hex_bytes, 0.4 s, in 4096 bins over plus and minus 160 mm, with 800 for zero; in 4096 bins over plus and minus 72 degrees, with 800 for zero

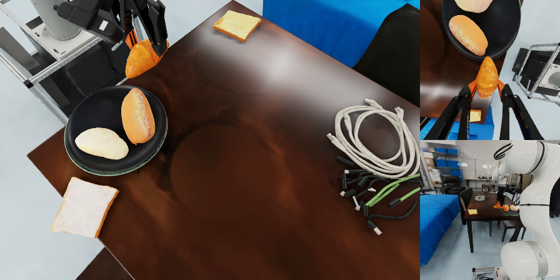R -163 527 520, 0 100 -1, -88 0 47, 63. Camera 633, 0 89 46, 100 0 0

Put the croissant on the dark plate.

8AD8367E27FE7FF809D74
